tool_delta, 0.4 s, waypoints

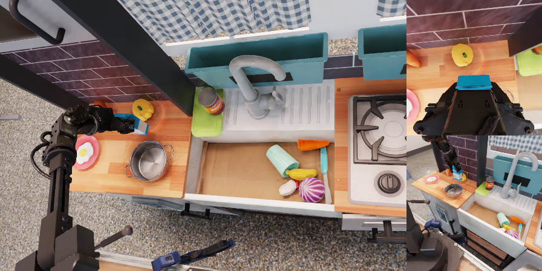R -419 577 251, 7 94 33, 98 0 -22, 42. Camera 838, -35 88 31, 93 37 0

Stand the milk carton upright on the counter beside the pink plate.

R470445497505500486458
